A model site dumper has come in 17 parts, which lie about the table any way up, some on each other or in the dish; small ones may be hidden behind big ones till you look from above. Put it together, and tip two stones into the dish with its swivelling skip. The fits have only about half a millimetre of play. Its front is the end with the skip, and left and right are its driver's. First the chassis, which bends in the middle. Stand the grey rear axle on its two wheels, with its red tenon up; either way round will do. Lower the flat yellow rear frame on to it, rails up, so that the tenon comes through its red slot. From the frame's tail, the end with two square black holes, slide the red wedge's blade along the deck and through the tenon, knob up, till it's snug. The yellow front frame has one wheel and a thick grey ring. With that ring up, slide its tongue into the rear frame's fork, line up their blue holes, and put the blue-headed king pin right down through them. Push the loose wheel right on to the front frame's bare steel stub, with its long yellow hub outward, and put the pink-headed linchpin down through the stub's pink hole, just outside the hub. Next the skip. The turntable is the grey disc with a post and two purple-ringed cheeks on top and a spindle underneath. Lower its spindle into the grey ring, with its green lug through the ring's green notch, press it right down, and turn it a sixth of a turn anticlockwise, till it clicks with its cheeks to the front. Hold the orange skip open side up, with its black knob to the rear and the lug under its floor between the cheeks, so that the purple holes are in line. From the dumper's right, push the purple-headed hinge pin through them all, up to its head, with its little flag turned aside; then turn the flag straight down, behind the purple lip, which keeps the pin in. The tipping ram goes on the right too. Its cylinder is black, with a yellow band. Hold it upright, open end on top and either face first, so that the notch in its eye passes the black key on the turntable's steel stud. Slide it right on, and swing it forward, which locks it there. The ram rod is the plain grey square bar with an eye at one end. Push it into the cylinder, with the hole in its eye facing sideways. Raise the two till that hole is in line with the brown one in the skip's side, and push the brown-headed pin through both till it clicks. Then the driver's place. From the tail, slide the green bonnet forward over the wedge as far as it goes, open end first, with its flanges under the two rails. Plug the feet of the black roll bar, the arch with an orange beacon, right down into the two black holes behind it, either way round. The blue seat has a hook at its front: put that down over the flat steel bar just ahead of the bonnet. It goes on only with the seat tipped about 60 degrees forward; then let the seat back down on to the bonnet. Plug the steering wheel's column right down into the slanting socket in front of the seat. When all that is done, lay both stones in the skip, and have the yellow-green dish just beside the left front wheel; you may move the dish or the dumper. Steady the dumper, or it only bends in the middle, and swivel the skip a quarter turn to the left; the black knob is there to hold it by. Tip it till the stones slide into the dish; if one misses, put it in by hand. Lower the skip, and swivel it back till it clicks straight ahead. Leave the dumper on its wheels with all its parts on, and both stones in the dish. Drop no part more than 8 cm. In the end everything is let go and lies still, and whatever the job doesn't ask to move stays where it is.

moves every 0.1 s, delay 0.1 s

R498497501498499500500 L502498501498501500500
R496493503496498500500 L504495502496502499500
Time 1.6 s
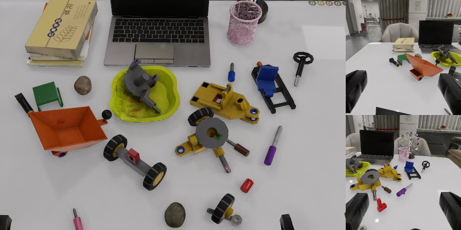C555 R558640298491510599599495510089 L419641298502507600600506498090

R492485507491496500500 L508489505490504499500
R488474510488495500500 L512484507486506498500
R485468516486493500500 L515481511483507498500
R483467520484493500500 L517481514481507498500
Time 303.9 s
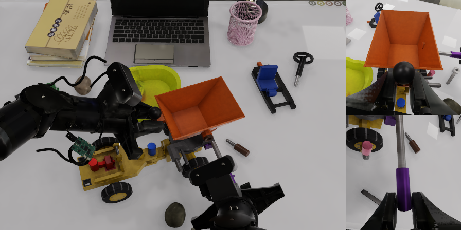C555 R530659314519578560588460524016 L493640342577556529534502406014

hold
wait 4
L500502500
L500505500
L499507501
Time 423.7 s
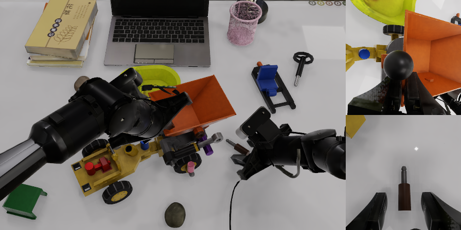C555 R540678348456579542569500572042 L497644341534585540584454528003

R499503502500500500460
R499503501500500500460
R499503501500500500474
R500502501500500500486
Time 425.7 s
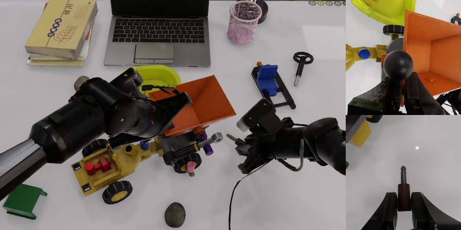C555 R540672348456580541569501572015 L497644341534585540584454528003

R500497501
hold
hold
hold
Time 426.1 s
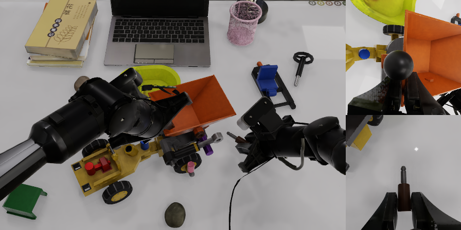C555 R540671348456579542569500572015 L497644341534585540584454528003

R504500497
R507500494
R511500487499500500490
R513501480497500500490
R507499477494500500490
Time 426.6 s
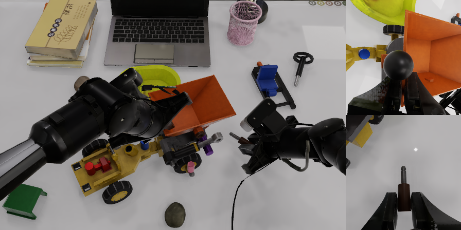C555 R542669347456579542568499573015 L497644341534585540584454528003

R500498476492500499490
R496498475490501498490
R494498475489502497490
R493499476489502495490
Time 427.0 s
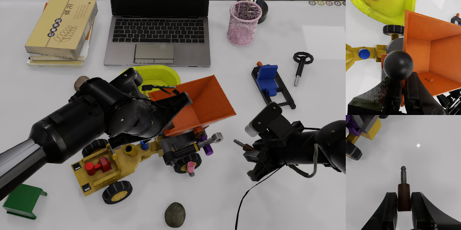C555 R542667341457582538568502573015 L497644341534585540584454528003

R495500477489503494490
R497503479490504493490
R499504481492505492490
R500505483493505491490
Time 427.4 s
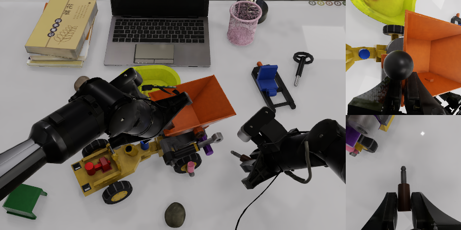C555 R540665333462588530570506571015 L497644341534585540584454528003

R501507483494506491490
R502508483495507490490
R503508485497507490490
R504507487499507489490
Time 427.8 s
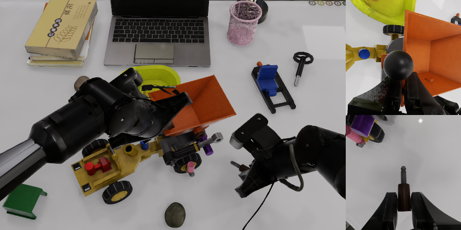C555 R538664327471592526574504567015 L497644341534585540584454528003

R505505490500507489490
R505503493503508489490
R505501496505508489490
R505499498507508490490
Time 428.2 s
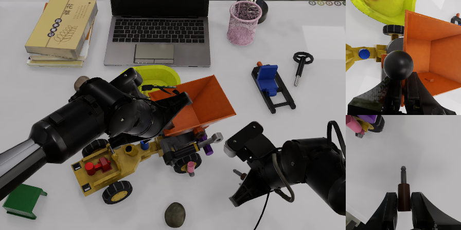C555 R538664322483595526579497561015 L497644341534585540584454528003

R505497501509508490490
R503495504511507492490
R501493506513507493490
R499491509514506495490
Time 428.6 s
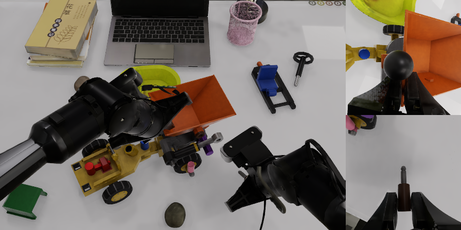C555 R539661320495594534584486552015 L497644341534585540584454528003

R497489511516505496490
R494487512517504498490
R491485513518502499490
R489486514518501501490
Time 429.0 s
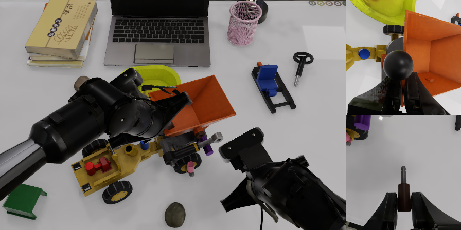C555 R539657320501588547588477541015 L497644341534585540584454528003

R487488514518500501490
R486493513516499502490
R486496513515498502490
R485499511513496502490
